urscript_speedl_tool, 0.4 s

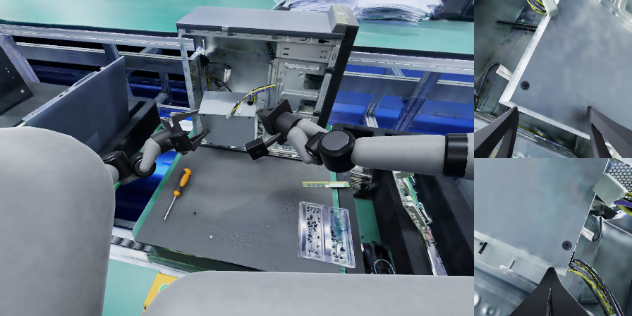R 62 345 521, -53 19 82, -44 -89 -8, 0. L -100 386 533, 80 -11 58, 34 89 -31, 61. Base. Camera 507, 0 70 71, 100 0 0

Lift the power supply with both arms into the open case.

speedl(in_tool([0.032, 0.003, 0.020, -0.09, 0.07, 0.00]), a=5) # right
rq_move(255) # right
speedl(in_tool([0.017, 0.023, 0.038, 0.00, 0.13, 0.02]), a=5) # left
rq_move(85) # left
set_base([0.000, 0.000, 0.000])
